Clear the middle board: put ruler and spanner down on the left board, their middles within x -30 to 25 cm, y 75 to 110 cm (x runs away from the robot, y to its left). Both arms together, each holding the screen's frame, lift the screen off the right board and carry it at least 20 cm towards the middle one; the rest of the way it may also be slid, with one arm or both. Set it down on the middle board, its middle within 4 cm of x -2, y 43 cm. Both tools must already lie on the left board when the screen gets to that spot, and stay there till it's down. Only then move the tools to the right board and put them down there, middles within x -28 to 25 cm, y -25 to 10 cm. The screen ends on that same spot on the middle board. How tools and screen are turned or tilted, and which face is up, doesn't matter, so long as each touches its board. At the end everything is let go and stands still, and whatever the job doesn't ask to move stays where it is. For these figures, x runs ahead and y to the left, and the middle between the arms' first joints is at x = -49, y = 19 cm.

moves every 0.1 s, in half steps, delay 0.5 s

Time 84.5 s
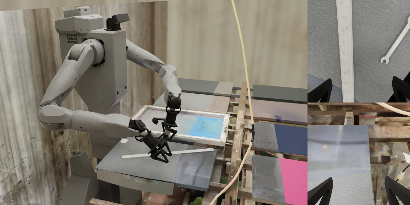C520 R520696574573565478471500404070e372652594 L519702643482598496483501598080e522638753

done
